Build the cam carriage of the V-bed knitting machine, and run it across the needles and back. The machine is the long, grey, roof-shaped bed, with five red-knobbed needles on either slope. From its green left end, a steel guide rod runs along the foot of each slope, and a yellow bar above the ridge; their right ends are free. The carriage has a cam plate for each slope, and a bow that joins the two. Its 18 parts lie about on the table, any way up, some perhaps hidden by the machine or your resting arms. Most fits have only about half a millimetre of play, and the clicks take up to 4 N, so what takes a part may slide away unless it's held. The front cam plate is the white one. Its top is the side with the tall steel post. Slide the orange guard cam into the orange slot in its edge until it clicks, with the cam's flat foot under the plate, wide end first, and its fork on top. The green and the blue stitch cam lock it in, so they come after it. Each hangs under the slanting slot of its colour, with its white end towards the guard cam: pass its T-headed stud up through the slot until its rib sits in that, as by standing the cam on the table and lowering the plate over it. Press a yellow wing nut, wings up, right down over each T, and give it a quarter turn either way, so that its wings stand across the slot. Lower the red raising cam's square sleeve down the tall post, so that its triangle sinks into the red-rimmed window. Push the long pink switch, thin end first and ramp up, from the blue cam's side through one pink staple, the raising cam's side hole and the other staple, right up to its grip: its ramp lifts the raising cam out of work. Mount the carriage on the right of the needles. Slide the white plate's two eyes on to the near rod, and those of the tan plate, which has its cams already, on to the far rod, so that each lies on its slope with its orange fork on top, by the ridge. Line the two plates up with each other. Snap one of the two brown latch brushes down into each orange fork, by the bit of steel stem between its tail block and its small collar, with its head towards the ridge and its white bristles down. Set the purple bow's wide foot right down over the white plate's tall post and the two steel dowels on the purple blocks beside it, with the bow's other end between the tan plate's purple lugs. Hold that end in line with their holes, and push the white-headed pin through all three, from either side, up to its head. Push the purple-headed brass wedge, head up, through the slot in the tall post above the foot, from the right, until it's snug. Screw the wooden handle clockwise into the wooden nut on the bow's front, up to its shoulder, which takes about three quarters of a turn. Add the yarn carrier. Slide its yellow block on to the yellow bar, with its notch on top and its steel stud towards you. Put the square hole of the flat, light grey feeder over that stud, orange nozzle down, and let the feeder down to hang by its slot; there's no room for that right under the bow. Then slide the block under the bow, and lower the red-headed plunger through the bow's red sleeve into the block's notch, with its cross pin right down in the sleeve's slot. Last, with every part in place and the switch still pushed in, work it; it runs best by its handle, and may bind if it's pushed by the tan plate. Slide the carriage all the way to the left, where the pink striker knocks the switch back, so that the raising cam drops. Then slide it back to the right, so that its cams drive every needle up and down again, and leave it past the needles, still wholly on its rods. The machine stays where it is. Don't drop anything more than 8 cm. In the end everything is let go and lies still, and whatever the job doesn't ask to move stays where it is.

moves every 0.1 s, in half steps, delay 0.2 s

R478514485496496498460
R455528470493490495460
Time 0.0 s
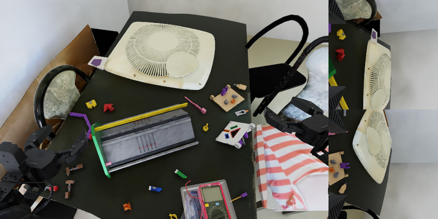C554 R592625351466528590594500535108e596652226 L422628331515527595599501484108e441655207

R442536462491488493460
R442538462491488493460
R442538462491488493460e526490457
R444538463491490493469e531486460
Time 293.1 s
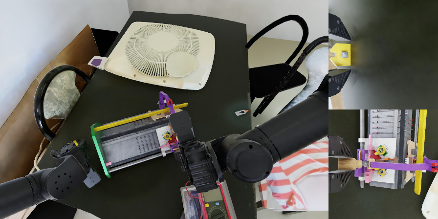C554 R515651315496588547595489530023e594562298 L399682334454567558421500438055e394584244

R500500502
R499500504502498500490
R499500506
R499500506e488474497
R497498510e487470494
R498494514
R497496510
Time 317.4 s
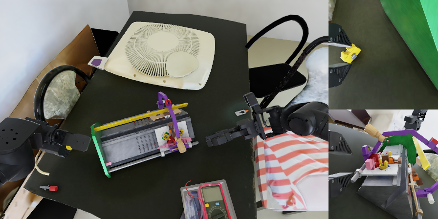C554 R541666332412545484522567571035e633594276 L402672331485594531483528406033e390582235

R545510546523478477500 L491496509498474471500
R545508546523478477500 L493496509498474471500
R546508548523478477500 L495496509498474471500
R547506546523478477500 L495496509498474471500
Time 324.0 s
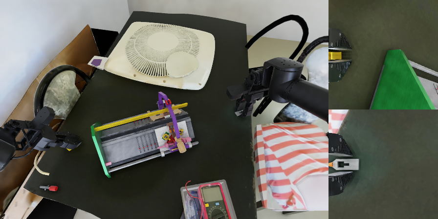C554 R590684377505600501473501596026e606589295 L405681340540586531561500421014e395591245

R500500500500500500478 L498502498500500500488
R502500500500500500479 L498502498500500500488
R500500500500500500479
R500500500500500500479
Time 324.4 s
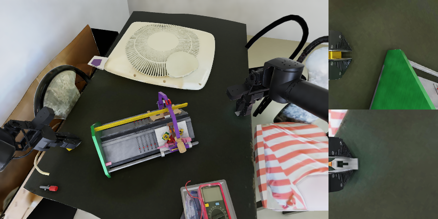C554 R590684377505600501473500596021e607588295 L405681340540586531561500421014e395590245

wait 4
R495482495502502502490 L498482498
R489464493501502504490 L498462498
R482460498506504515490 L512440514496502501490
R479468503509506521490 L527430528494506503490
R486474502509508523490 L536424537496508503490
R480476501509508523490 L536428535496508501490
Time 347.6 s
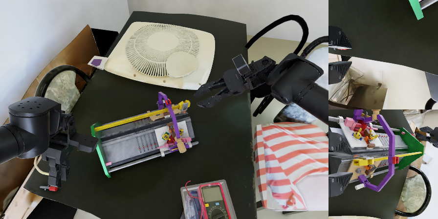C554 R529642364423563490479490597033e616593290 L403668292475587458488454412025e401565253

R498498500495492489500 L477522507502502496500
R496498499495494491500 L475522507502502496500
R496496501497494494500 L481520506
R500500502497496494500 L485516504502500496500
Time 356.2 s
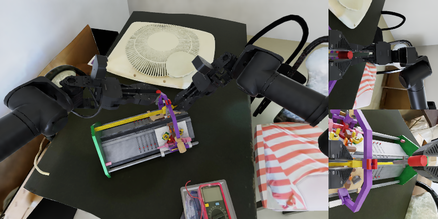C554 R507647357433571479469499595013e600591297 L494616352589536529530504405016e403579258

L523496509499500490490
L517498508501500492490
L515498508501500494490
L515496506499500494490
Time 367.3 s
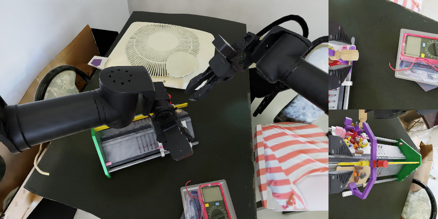C554 R520632361433571480470498595025e606585296 L511647318529595508409530471036e424565274

L506520503
L504518502
L504516501
L506514501
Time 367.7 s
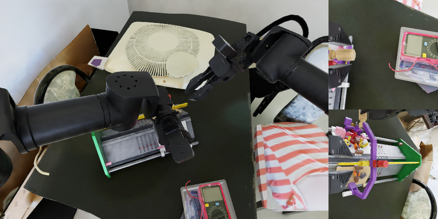C554 R520632361433571480470498595025e606585296 L512651318529595508409530471036e425567275

L506516501
L504512502
L502506502
hold
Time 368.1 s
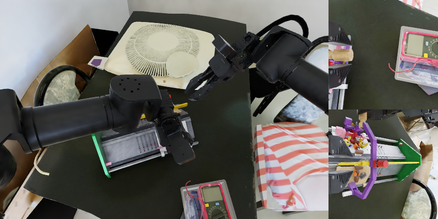C554 R520632361433571480470498595025e606585296 L513653318529595508409530471036e426568276

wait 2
L500502500500500498495
L500502500500500498495
L498500500500500500495
L498500500500500500495
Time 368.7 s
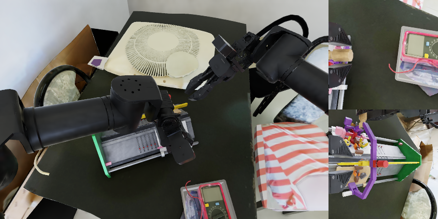C554 R520632361433571480470498595025e606585296 L513653318530595508409531471033e426568276

L500500500500502500495
L500500500500502500495
L500500498500500500495
L500500498500500500495
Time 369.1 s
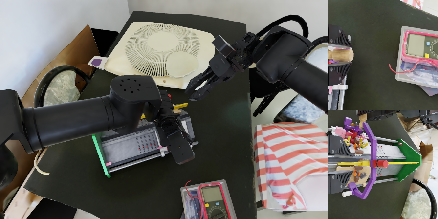C554 R520632361433571480470498595025e606585296 L513653319530595508409531471027e426568276

L498500498500500500495
L498500500500500500495
L498500500500500500495
L477498493500500500495
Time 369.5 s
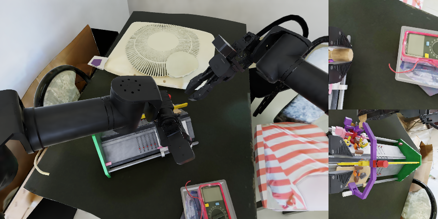C554 R520632361433571480470498595025e606585296 L513653318530595508409531471024e424568275

L456498484500500500508
L442500481
L444500481
L444500481
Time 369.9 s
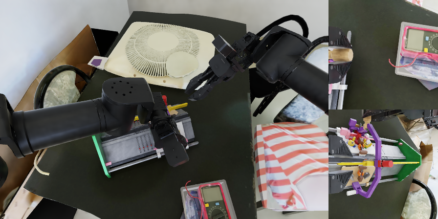C554 R520632361433571480470498595025e606585296 L505653316530595508409531471024e419568272

L442500481
L442500481
L442500481e456518462
L440500480e456520462
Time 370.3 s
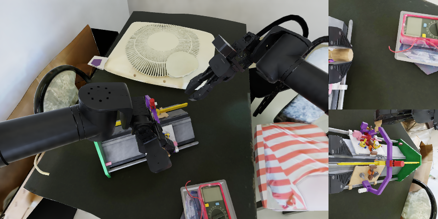C554 R520632361433571480469498595025e606585296 L495653312530595508409531472024e411569265

L442502481
L442502481
L440502480
L438502480
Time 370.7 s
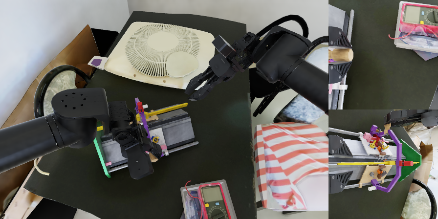C554 R520632361433571480469498595025e606585296 L486653309531595508409532472024e404571258

L438502480
L440502480
L442504481
L461504487e483518474
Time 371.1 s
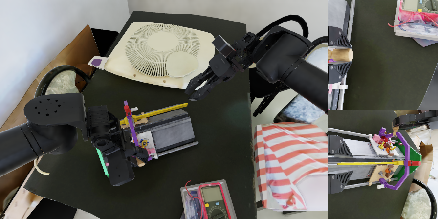C554 R520632361433571480469498595025e606585296 L475653306530595508409532472024e398573251

L473504491e488516482
L475502491
L471502490
L471504490
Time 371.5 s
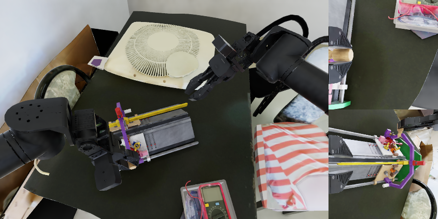C554 R520632361433571480469498595025e606585296 L469653304531595508409532472024e395575246

L473504491
L475504491
L477504493
L479504493
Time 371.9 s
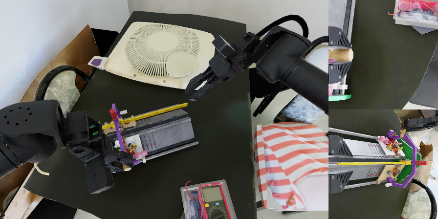C554 R520632361433571480469498595025e606585296 L465653303531595508409532472024e394576243

L479504493
L477504493
L481504494
L486504496
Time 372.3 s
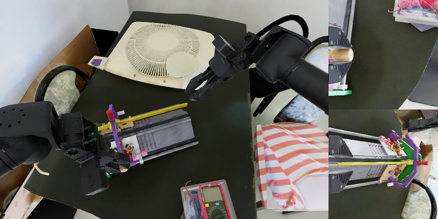C554 R520632361433571480469498595025e606585296 L463653302531595508409532472024e393576241

L488504497
L488504497
L488504497
L488504497
L488504497
L488504497
L488504497
L488504497
L488504497
L488504497
L488504497
L488504497
L512504503
L533504510
L552502517
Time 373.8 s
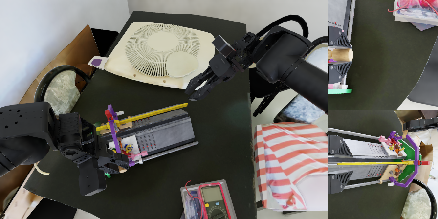C554 R520632361433571480469498595025e606585296 L464653302530595508409531471024e394576243

L558502517
L558500517
L556500517
L558500517
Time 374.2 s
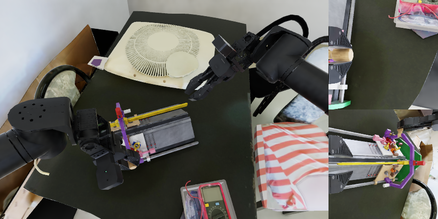C554 R520632361433571480469498595025e606585296 L473653305529595508409530471024e398574250

L558500517
L558498517e529510540
L560498518e529512540
L562498518
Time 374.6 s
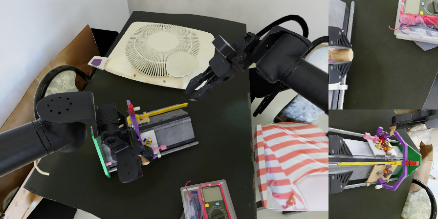C554 R520632361433571480469498595025e606585296 L484654309528596508409530471024e403573258

L562498518
L562496518
L562496518
L562496518
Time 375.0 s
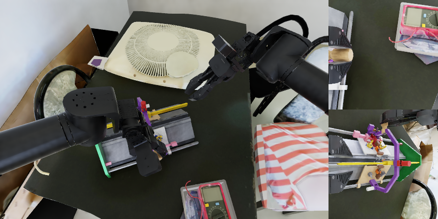C554 R520632361433571480469498595025e606585296 L495654313528596508409529471025e410574266

L562496518
L541496511
L535496510e522512517
L535496510e524514519
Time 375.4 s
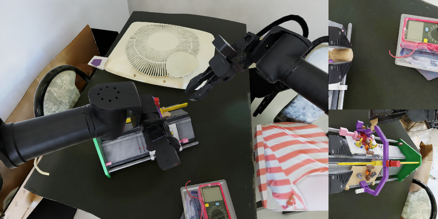C554 R520632361433571480469498595025e606585296 L505654316529595508409530471024e418575272

L541496511
L524496505
L520496504
L520496504
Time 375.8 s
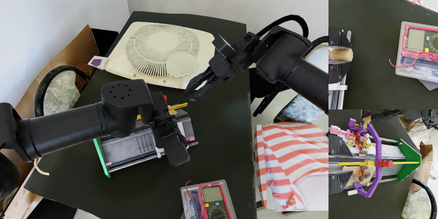C554 R520632361433571480469498595025e606585296 L511654318529595508409530471024e422576275

L522496505
L520496504
L520496504
L518496504
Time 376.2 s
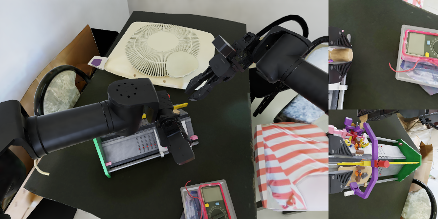C554 R520632361433571480469498595025e606585296 L514654319529595508409530471024e424576277

L518496504
L512496502
L508496501
L504496501
